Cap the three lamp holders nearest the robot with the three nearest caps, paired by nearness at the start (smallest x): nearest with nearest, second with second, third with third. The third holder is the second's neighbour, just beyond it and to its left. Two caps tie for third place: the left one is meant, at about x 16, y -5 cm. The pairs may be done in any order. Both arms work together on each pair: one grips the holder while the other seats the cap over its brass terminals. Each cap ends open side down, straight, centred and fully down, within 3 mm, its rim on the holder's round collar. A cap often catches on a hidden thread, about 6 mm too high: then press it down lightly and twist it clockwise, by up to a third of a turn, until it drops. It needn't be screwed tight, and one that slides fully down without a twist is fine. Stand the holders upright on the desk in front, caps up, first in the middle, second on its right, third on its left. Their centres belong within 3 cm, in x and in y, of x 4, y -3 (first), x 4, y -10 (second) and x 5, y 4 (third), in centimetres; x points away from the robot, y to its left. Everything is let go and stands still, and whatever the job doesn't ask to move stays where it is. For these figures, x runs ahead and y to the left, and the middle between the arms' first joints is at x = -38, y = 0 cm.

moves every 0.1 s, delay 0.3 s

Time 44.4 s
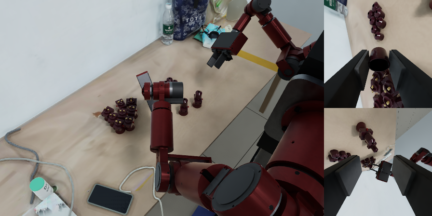C552 R557685449442552437531443424047e639677448 L495699426508571570545560434029e508663312

R475497475477508501500 L534480491515496473490
R474497473476508501500 L537485492515496473490
R474497473477509501500 L538489493515497474490
R474497472476509501500 L537489494514497475490
R476497475478508501500 L527494495509498482490
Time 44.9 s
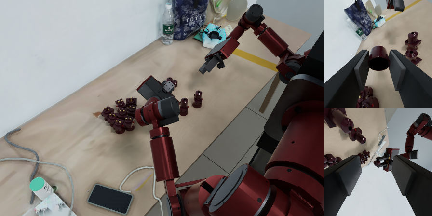C552 R544684438431526432524420446047e637677438 L512685421531536588578544455029e517675299

R477498476479507501500 L518496497506498488490
R484498482485505501500 L508498499503499494490
R490499487491503500500 L503501499
R495500494495501500500
R499500498e503501503
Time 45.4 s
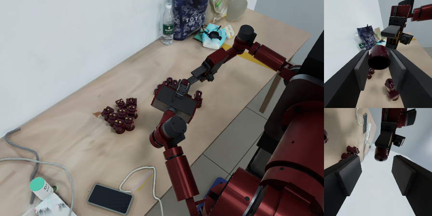C552 R532682426421499439520405476047e636677425 L524681419534511593590525464029e530682292

hold
hold
hold
hold
hold
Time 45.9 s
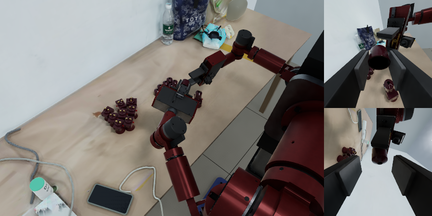C552 R530682424421496439520404480047e636677423 L524681418534511593590525464029e530682292

hold
R497498494502500499500
R493496489504500498500
R492496489
R493497491
R493499493e503501503
R493499494e504502506
R497501498
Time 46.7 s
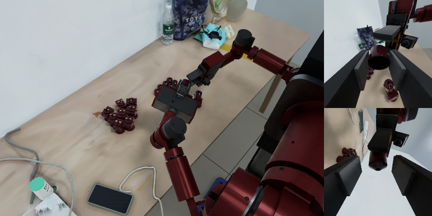C552 R527681421420499439518404477047e635677421 L524681418534511593590525464029e530682292

R500501499
hold
hold
hold
hold
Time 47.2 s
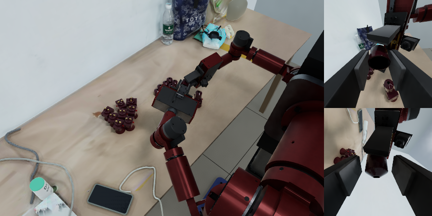C552 R525681419421499439518404477047e635677422 L524681418534511593590525464029e530682292

R500500500501500500469
R500500500501500500469
R500500500500500500486
R500500500500500500489
R500500500500500500489
R500500500500500500489
hold
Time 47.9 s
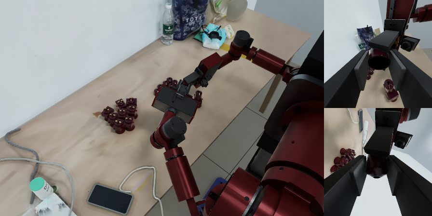C552 R525681419421500439518404477028e635677422 L524681418534511593590525464029e530682292

hold
hold
hold
L500500500500500500514
L500500500500500500511
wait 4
L496501492
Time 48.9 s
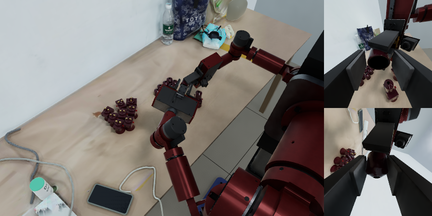C552 R525681419421499439518404477028e635677422 L524681418534511593590525464040e529682291

L492503483
L479507479494498500500
L466510479488496500500
R503500502506497501490e503502514 L456511481483494500500
R506501503512493502490e501502523 L448512483479492500500
R511503507520488503490 L448512486479493500500
R513502510525485504490 L448512489480493501500
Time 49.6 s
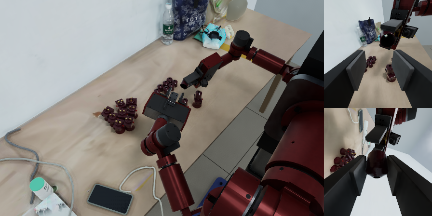C552 R526680419422501438520405474028e635676425 L511685408530527592592518465040e523681288

R514503512527484505490 L450514490481493501500
R514503512529483505490 L452516492482493500500
R513502512529483505490 L454517493482494500500
R514501512528483505490 L455517493482494500500
R514501511528483505490 L465512495487495500500
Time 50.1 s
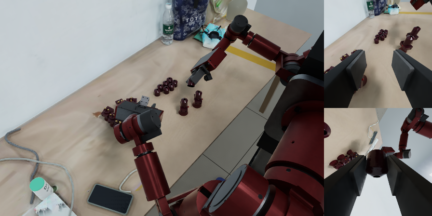C552 R534683422441529424538427443028e631673441 L484695402518561577596505474040e507673293

R513502511528483505490 L475507498491497501500
R514502511528483505490 L488503499495498500500
R514501512528483505490 L497499501
R513501511528483505490
R512501510526484505490
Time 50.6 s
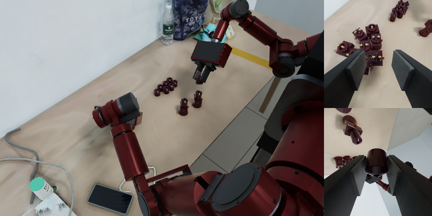C552 R542684428462565434565468431028e625666452 L468702399513577563598500480040e497663300

R509501507519488503490
R506501505513493502490
R503500503506496501490
hold
hold
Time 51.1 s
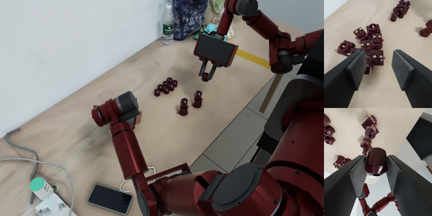C552 R548685433471586457582499443028e623662455 L468702399513577563598499481040e497662301

hold
hold
L501509507498500501500
L502518514495501502500
L503521515494501501500
L502521514495500501500
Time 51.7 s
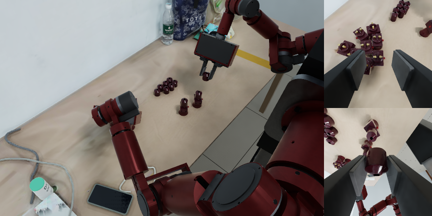C552 R548685433472586457583500444028e623662456 L467703400512578562598500481040e497662302

L501516508
L501511503
L501510501
L501510501
L500506500
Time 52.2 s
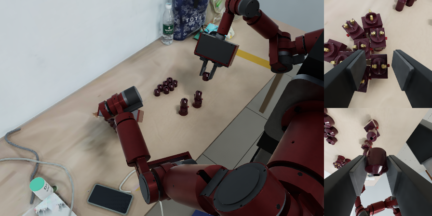C552 R548685433472586457583500444028e623662456 L468713406511582556598500480040e497658309

hold
hold
hold
L500500500500500500480
L500500500500500500480
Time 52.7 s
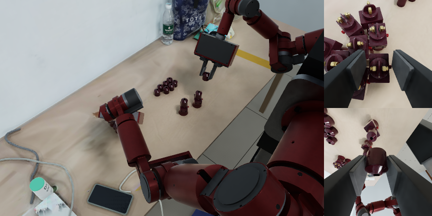C552 R548685433472586457583500444028e623662456 L468716406511582556598500480040e498658309

L500500500500500500491
L500500500500500500491
L500500500500500500491
hold
hold
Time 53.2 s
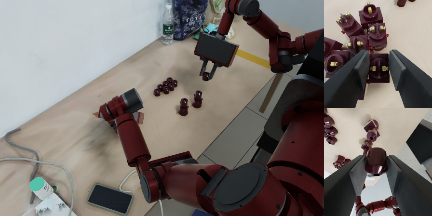C552 R548685433472586457583500444028e623662456 L468716406511582556598500480029e499659309

L507498499
L515496497
L521498496
L524501495
L517504496
L509506498
L504504500
L502501500
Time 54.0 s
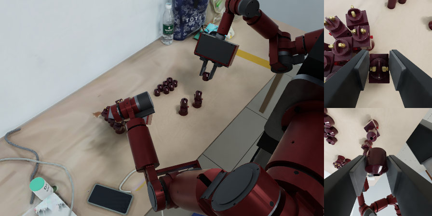C552 R548685433472586457583500444028e623662456 L478715404511582556598500480029e502664306

hold
hold
hold
hold
L500500500500500500522
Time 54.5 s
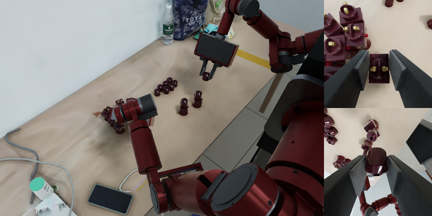C552 R548685433472586457583500444028e623662456 L479716404511582556598500480029e504666305

L500500500500500500522
L500500500500500500509
hold
hold
hold
L498502493507500498500
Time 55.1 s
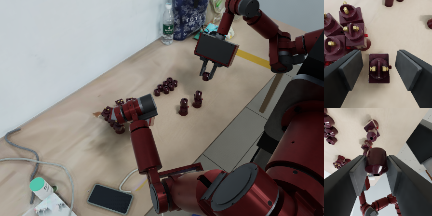C552 R548685433472586457583500444028e623662456 L479716404511582556598500480051e504667302

L497504485514500497500
L497510480518500496500
L497514480520500496500
L497516487515499496500
L499517496510500497500
L500509500505500499500
L499502499
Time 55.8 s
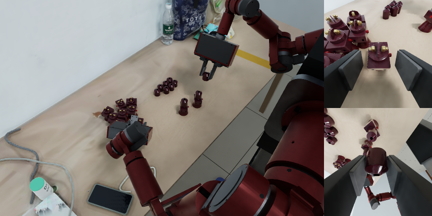C552 R548685433472586457583500444028e623662456 L477720397517558579598500479051e508674289

hold
hold
hold
R499502498 L500500500500500500470
R498503497 L500500500500500500470
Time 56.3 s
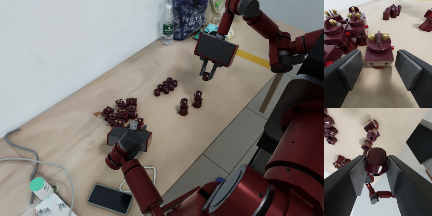C552 R548685433472586457583500444028e623662456 L477722397517555582598500480051e509675287

R498503494499498501490 L500500500500500500486
R497502492499496501490 L500500500500500500488
R496501489500495500490 L504489500500500500488
R495500488500494500490 L508478500500501500488
R495500487500494500490 L527474503500507500490
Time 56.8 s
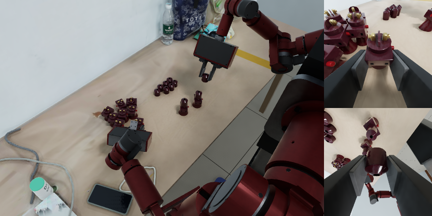C552 R547686431472585456585500447028e622662455 L477722397517555582598500480033e509676287

R495500487500494500490 L545472507500511500490
R495500487500493500490 L553472509500513500490
R495500488500493500490 L555473510501514500490
R495500488500494500490 L555474511501515500490
R495500488500494500490 L555476512500516500490
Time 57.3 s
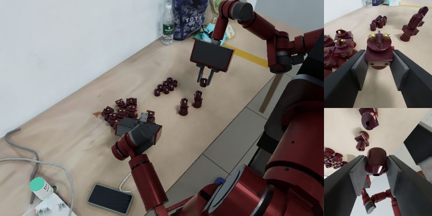C552 R544687424478585453590500457028e618659453 L495708399529555578594499466033e511676288

R496501490500495500490 L552486517501519500490
R496502492500496500490 L550496521501523500490
R497503493e496499491 L543506524500526500490
R498503495e497501491 L538512527500527500490
R499503494500499500490 L527509523500520500490
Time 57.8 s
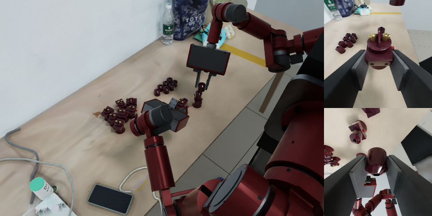C552 R542687419483585451594500467028e615656451 L525700406555555563576499435033e510671300

R500504496 L519504517501514500490
R499504497 L510502509500507500490
R499504497500499500490 L503495505
R500503497
R500503498
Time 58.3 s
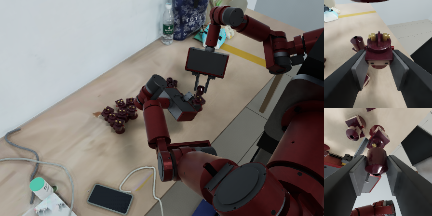C552 R541689417483586451595500468028e614656448 L538705415573555542550499413033e508656322

R499502499
hold
hold
hold
R502503499
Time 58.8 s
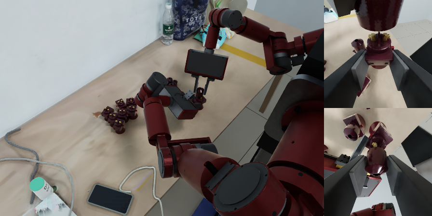C552 R541690416484586451595500468028e614656447 L538705416573555542550499413033e508655323

R503507500499499500490
R502508500
R501508501
R501507500
R500506500
R500506500
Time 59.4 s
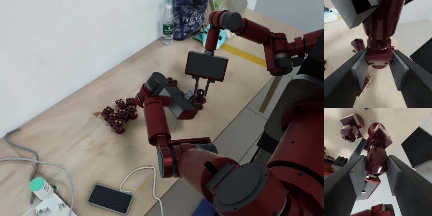C552 R541693416484585450595500469028e615657447 L538705415573555541550499413033e508655323

R501506500
R501504500
R501502500
hold
hold
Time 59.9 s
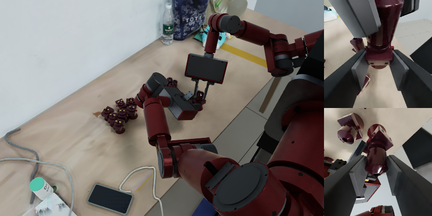C552 R541695416484585450595500469028e616659447 L538706415572555541550499413033e508657321

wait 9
R500501501500507500490 L501499500501496500490
R500501501500513499490 L501499500501491500490
R501503500500517499490 L502500498500488500490
R501502500500519500490 L502500498500487500490
R502503500499520499490 L504500497501486499490
R501503500499522499490 L503500497501485499490
R501503499500521499490 L504501497500485499490
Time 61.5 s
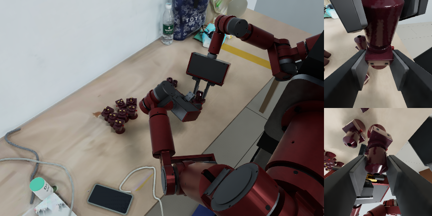C552 R541695416472585456585501447028e621664443 L538706415564556553564500423033e512666312

R502503499500519499490 L504500497500486500490
R502502499500516499490 L504500498500488500490
R501502499500514499490 L504501498500490500490
R501501499499508500490 L503500499500495500490
R501501498
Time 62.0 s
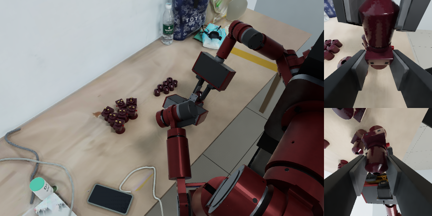C552 R541695417458585469559500419028e627670437 L539705414546555569583500444033e521677301

hold
hold
hold
R500500500500500500514
R500500500500500500508
hold
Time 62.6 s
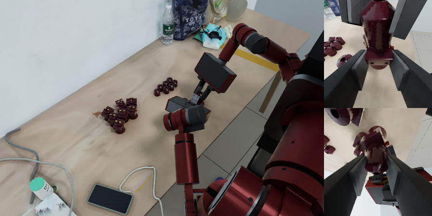C552 R541696417456585472553499415028e629671434 L539705414543556571586500448033e525679299

hold
hold
hold
hold
R505491503
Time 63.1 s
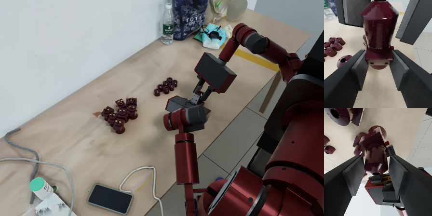C552 R541696417456585472553499415037e629671435 L539705414543555571586500448033e525679299

R510481506
R513481521500503500500
R515485535501506500500
R515497548501510500500 L493500491501496499490
R514508556501512500500 L486500482502492499490
R514512556501512499500 L478505474502487499490
R513511553501511499500e513505512 L471507469502483498490
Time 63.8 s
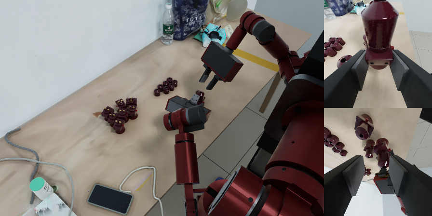C552 R548689430454585476546500411037e631672439 L538704413542554573587500450033e526680296

R510508539500508499500e508504506 L466512481501484498490
R507505524500505499500 L462516496500486499490
R503502512 L467520503500490500490
R500501503 L473525506499493500490
L485526504499496500490
